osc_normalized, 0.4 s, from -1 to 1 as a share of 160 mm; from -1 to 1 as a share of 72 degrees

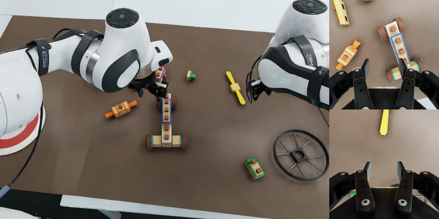R 485 -255 141, -1 0 -100, 48 -88 0, 49. L 440 106 144, 7 -10 -99, -26 -96 8, 60. Camera -7 8 859, 49 6 -87, 10 -99 -1

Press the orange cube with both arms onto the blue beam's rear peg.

[0.000, 0.000, 0.000, 0.000, 0.000, 0.000, -0.12, 0.016, 0.322, -0.072, -0.033, -0.061, -0.199, -0.39]
